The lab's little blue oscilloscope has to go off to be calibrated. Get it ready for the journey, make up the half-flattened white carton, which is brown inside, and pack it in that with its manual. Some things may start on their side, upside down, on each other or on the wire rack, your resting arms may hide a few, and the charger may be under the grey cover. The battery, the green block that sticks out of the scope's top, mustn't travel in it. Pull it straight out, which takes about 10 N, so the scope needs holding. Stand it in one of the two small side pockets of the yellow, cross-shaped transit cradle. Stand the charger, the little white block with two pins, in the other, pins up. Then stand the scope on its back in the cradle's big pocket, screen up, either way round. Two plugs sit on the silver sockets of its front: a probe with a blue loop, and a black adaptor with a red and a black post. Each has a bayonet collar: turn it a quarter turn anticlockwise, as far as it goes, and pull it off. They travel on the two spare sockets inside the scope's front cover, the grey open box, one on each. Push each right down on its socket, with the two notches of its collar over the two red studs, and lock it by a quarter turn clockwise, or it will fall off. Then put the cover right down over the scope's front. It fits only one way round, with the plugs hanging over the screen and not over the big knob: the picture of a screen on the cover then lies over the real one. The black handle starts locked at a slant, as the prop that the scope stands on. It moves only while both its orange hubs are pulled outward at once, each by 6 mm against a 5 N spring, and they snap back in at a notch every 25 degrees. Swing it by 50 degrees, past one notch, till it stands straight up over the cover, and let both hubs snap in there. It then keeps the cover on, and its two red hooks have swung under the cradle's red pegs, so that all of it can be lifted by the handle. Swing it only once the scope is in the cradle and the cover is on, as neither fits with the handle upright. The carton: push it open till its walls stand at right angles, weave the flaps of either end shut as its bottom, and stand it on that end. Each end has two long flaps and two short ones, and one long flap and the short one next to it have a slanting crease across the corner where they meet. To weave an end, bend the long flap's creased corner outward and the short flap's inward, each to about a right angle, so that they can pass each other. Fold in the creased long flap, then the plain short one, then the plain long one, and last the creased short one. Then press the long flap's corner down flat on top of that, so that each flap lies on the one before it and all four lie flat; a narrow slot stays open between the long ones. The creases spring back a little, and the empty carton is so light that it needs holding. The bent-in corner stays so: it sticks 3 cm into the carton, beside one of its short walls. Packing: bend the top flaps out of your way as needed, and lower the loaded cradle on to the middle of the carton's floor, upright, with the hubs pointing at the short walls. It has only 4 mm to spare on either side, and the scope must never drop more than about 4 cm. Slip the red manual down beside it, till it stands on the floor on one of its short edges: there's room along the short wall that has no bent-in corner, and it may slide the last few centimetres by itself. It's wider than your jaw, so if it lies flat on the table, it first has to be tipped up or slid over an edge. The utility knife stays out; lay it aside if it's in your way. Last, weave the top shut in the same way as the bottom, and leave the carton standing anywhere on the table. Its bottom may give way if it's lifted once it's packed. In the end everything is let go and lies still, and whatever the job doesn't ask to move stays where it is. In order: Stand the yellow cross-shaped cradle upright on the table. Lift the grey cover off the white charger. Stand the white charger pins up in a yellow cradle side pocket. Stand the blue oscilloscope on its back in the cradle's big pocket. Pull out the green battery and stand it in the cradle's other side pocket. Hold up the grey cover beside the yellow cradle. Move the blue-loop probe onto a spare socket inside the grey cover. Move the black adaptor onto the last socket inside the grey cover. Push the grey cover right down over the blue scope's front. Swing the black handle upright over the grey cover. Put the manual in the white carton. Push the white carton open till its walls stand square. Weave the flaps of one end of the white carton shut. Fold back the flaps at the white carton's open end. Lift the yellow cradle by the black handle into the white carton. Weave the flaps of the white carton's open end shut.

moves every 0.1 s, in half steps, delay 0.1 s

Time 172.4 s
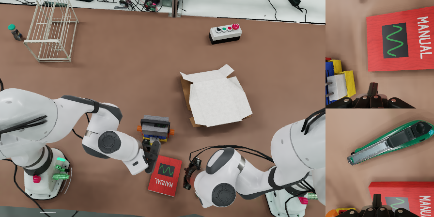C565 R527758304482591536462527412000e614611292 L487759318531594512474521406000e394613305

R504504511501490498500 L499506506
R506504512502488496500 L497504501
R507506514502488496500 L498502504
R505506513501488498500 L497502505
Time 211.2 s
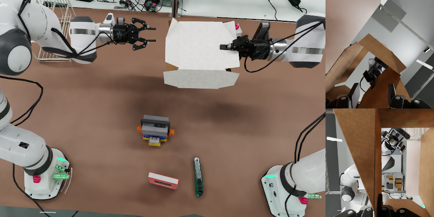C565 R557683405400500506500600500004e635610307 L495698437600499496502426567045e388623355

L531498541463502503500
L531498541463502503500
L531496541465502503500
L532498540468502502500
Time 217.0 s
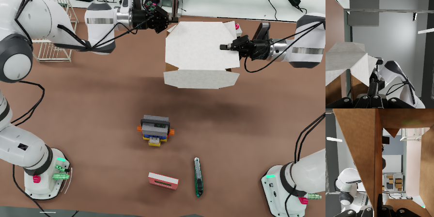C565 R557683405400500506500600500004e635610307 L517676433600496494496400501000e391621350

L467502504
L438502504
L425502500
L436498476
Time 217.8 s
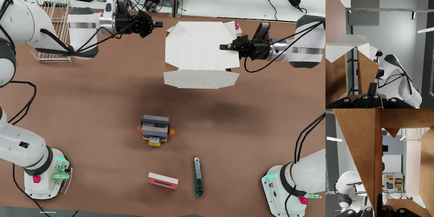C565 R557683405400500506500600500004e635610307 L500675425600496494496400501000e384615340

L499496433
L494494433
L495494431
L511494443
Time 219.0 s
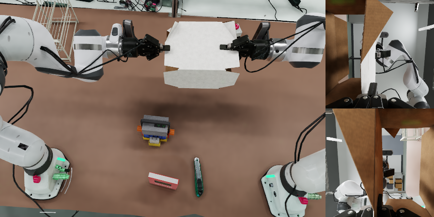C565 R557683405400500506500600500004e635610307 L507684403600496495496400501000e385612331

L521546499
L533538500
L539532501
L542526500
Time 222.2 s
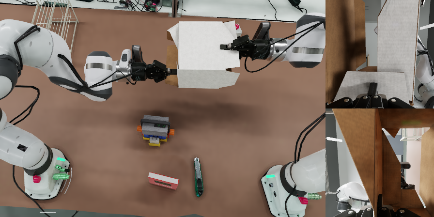C565 R557683405400500506500600500004e635610307 L516700389600495495495400501000e390615336

L509502504
R495500497 L473500501
R496500498 L442500501
L428500502
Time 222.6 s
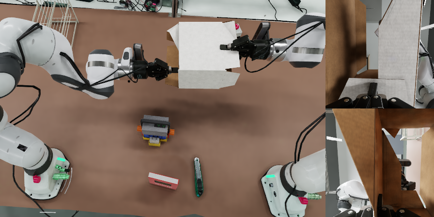C565 R556683404400500505500600500004e635610307 L514701390600496495496400501000e390615337

R505500504 L430506502
L437510503
L445510505
L472526518
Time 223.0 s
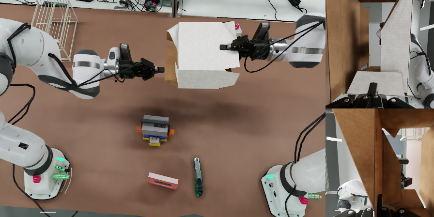C565 R557683405400500506500600500004e635610307 L499702392600495495495400501000e386614336

L501548531
L508558539
L503556541
L503550537
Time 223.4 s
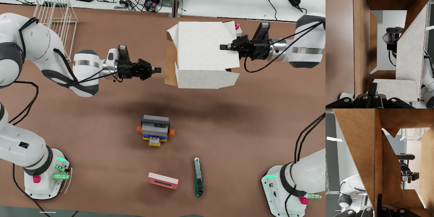C565 R557683405400500506500600500004e635610307 L499712398600495495495400502000e388619346

L505552536
L514546531
L521530521
L522520515
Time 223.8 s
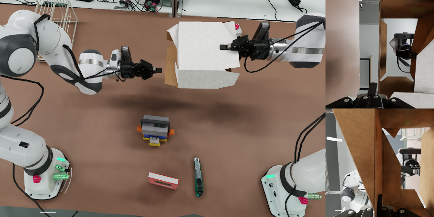C565 R557683405400500506500600500004e635610307 L500721404600495495495400502000e391624356

L514514509
L514504504
L516498499
L521498499
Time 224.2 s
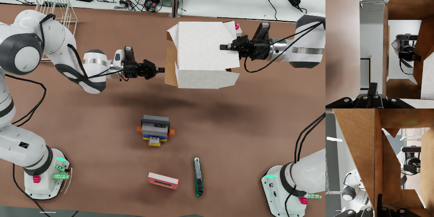C565 R557683405400500506500600500004e635610307 L504723405600495495495400501000e392627358

L518500500
L516502503
L516502503
L517500501
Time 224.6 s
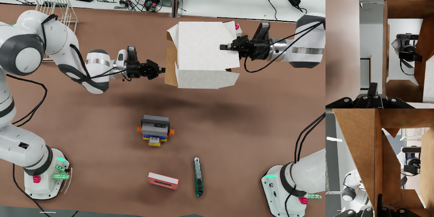C565 R557683405400500506500600500004e635610307 L507723405600495495495400501000e393627358

L511500501
L504500500
hold
hold
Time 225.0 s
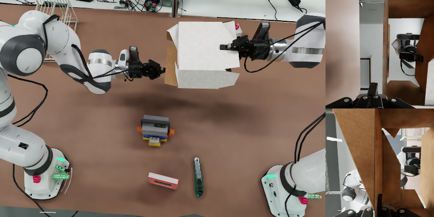C565 R557683405400500506500600500004e635610307 L509722405600495495495400501000e394627358

L504482502
L505462503
L513450502
L516452499
L526462497
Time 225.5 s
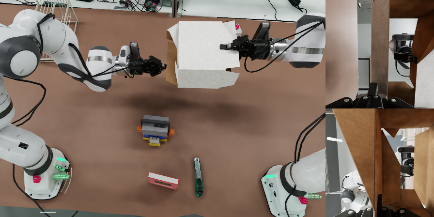C565 R557683405400500506500600500004e635610307 L510715405600495495496400501000e393624355

L534466498
L538470498
L537472497
L521482499
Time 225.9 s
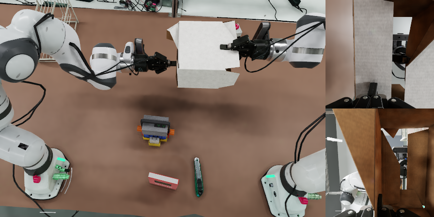C565 R557683405400500506500600500004e635610307 L517709405600495495495400501000e394623352

L509492500
L473496501
L442498501
L427500501
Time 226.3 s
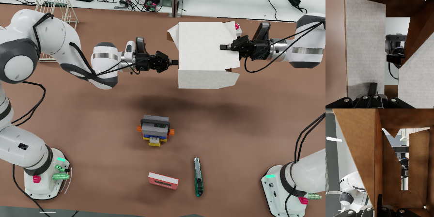C565 R556683404400500505500600500004e635610307 L513708406600496495496400501000e392622351

R505498504 L429500504
R503498504 L437502508
L447500508
L472498531
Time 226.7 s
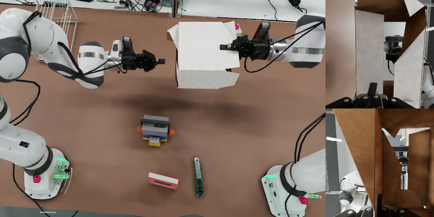C565 R557683405400500506500600500004e635610307 L501709407600496496496400501000e388620350

L500498555
L508500568
L503504568
L503500563
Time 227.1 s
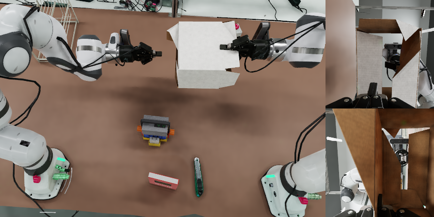C565 R557683405400500506500600500004e635610307 L500709420600495495495400501000e388623355

L505498564
L504502566
L503502568
L504500566
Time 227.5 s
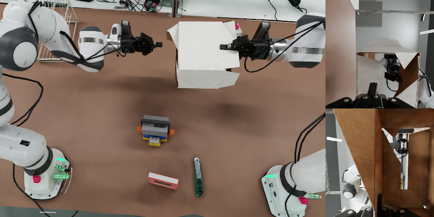C565 R557683405400500506500600500004e635610307 L500708432600495495495400501000e388628361

L506500567
L508502568
L506500562
L527500533
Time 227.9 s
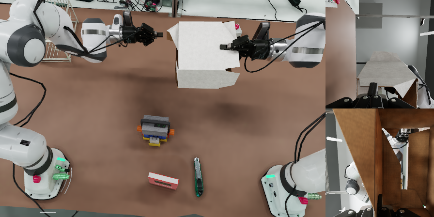C565 R557683405400500506500600500004e635610307 L501708447600495495495400501000e390634368

L548498507
L553498485
L539498483
L513498468
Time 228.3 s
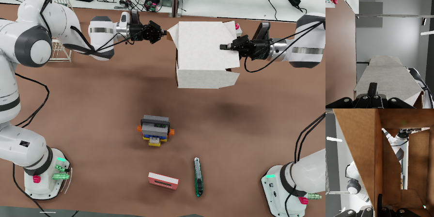C565 R557683405400500506500600500004e635610307 L510708446600496495496400501000e392637370

L504498458
L510496451
L519496456
L527496462
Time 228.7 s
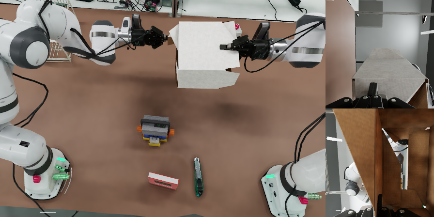C565 R557683405400500506500600500004e635610307 L513708437600495495496400501000e393634366

L531498466
L530498470
L531498468
L517498479
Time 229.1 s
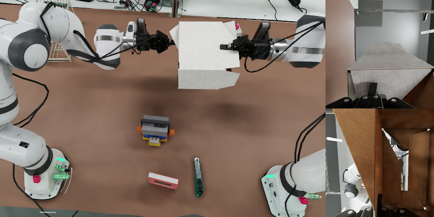C565 R557683405400500506500600500004e635610307 L519708431600495495496400501000e394632365

L506496492
R497500496 L471496500
R497500496 L442498501
L422500501
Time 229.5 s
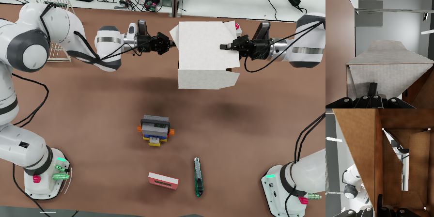C565 R557683405400500506500600500004e635610307 L516708430600496495496400501000e394631363

L435474493
L455448488
L475412482
L485398480
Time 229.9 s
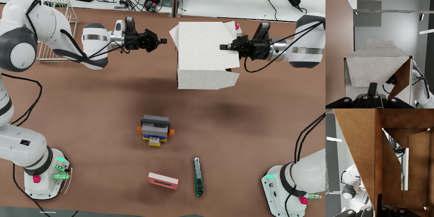C565 R557683405400500506500600500004e635610307 L504701430600495495495400501000e388625358

L509418480
L522444486
L540482495
L548498501
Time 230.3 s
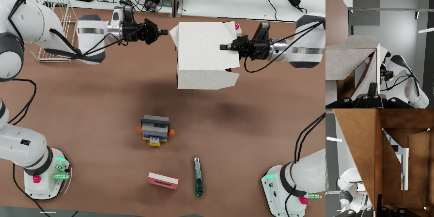C565 R557683405400500506500600500004e635610307 L508685426600495495495400501000e387620350

L535526514
L515542525
L510542529
L526532521
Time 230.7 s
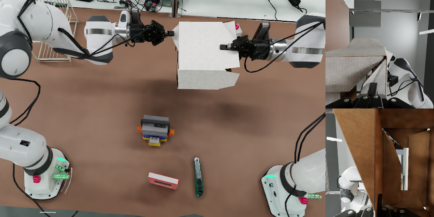C565 R557683405400500506500600500004e635610307 L512692430600495495495400502000e390623355

L535522519e526526525
L534524523e526526524
L519514516
L507504508
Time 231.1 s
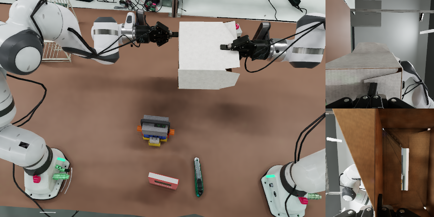C565 R557683405400500506500600500004e635610307 L518696433600495495496400501000e393627359

L470500499
L442502497
L427504494
R505502504 L435508478
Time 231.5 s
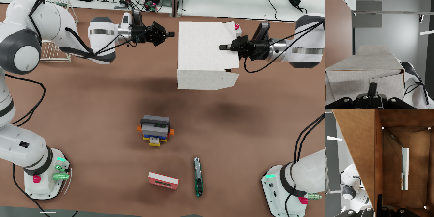C565 R556683405400500506500600500004e635610307 L509697434600496496496400501000e391626358

L448512460
L452514455
L449512458
L452514457
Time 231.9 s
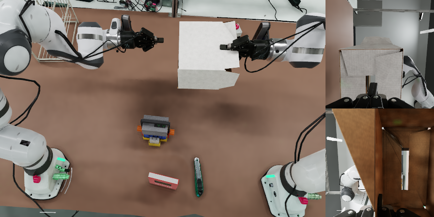C565 R557683405400500506500600500004e635610307 L499700426600496495496400501000e387622353

L453514454
L470506470
L477504478
L481506480
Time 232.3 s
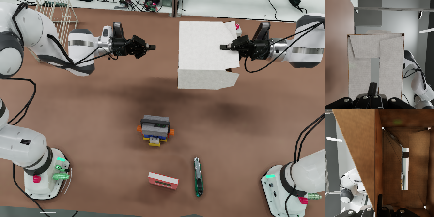C565 R557683405400500506500600500004e635610307 L493702420600496495496400501000e384619349

L474508475
L478504481
L484504486
L488504488
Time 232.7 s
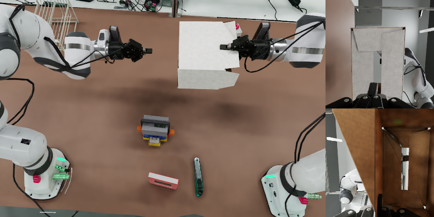C565 R557683405400500506500600500004e635610307 L489703416600496495496400501000e383618347

L485502489
L486502487
L488502488
L490502489
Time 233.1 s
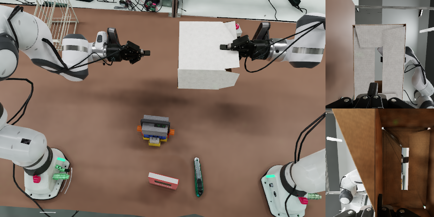C565 R557683405400500506500600500004e635610307 L487704414600496495496400501000e383617346

L494500495
L495498497
hold
hold
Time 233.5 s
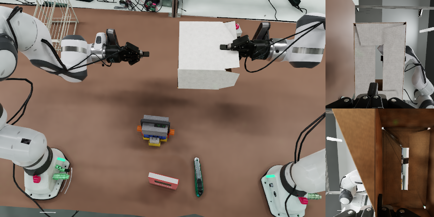C565 R557683405400500506500600500004e635610306 L486704413600496495496400501000e382617346

R497490501487502490496
R493482501476506480496
R491470500473506472496 L509508482514510504500
R489472495473506474496 L518516462524518509500
R494486499473506474496 L525520457528522511500
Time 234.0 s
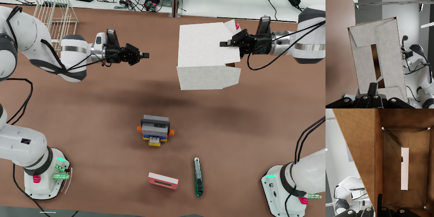C565 R556679405401515508514598483004e637609298 L487705410600498490497400495000e383617346

R493488501473508474496 L525522461528522511500
R494486499473508474496 L522520462528522511500
R494490499473510474496 L523522466528522511500
R494500499473510474496 L521522466529522509500
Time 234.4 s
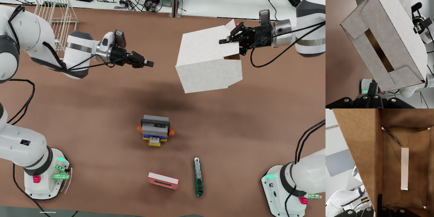C565 R555677405407537507531586460004e638609291 L492709400596511473503404471000e384617345

R494504499475512473496 L518520467529522509500
R496506500475514473496 L515520472530522507500
R496510500477514474496 L515520472530522507500
R496516500477516474496 L514518476528522507500
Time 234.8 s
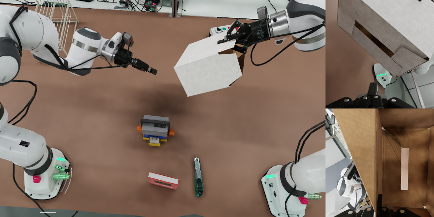C565 R554678405416553507541572444004e637609289 L494712394590522463502412453000e386617344

R495520502477518474496 L513520477528522507500
R495524502480518473496 L511518481529522505500
R492524503479518475496 L511518481530522503500
R496526505480520473496 L510516483530522503500
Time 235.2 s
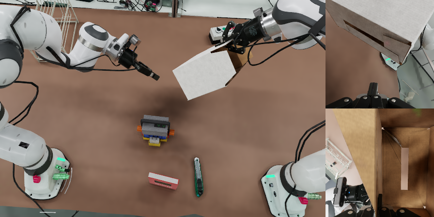C565 R552684405430571506544550425004e635609290 L496716388581535454494426433000e388617343

R496528505482520474496 L511516485530522503500
R494530504483522474496 L511514490530522503500
R492534503483522474496 L510512489530522503500
R494538504486522473496 L510512494530522503500
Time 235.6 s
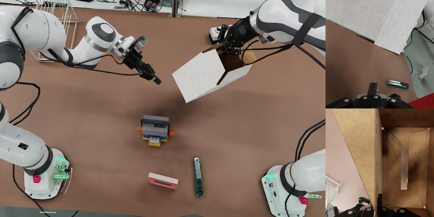C565 R552690405445583505539530413004e632609293 L498719385572547450483442421000e389617342

R494540504487524472496 L510510494529524500500
R494546504489526473496 L511508496529524500500
R492550503489524473496 L510508498529522500500
R493556506490524473496 L513508500529522500500
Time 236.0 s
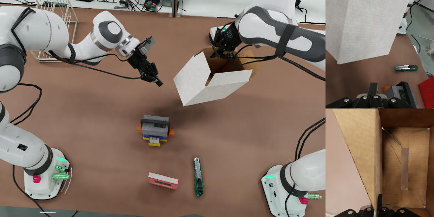C565 R551700405464593504527514405004e628609299 L499721384564558449468460414000e391617341

R493560506490526473496 L514506498529524498500
R492564503494526475496 L514502504529524498500
R492568503495526473496 L514500504528522498500
R494542504499516484496 L510500502516512499500
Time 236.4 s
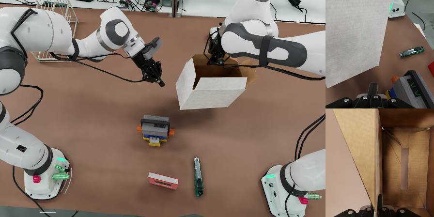C565 R550713405480598502512505401004e624611306 L501721384556567452454476414000e392617340

R491540505498514486496 L510500502516514499500
R496548503495520482496 L511500505523520498500
R494544499497514483496 L514498504518514500500
R487538505500508491496 L514498502518514500500
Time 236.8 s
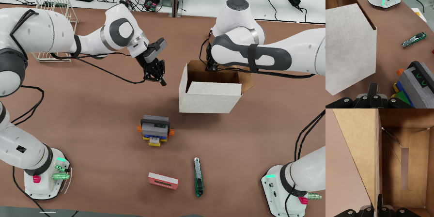C565 R549725406495600500499500400004e621613314 L504721385551573455443490418000e393617339

R498532504500510491496 L512498508523520498500
R498548499498508490496 L521490508528524498500
R490550502 L522490506529524496500
R494536504 L521490508529524496500
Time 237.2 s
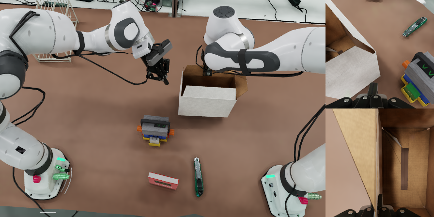C565 R549734406500600499494499400004e618616320 L506719386546580462430506429000e394617338

R498532499 L522488510527524495500
R496520498 L524484509526524497500
R496506500 L526484510528524498500
R496496500 L527484508529524496500
